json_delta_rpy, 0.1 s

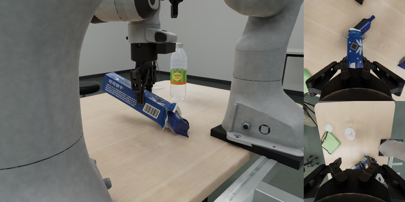R 326 -245 313, -1 -3 -100, -100 -2 1, 85. L 248 -95 81, 1 2 -100, -48 88 1, 47. Camera -239 281 256, 74 -61 -29, -64 -77 -1

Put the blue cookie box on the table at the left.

{"left": {"position": {"x": 7.4, "y": 4.1, "z": -0.1}}}
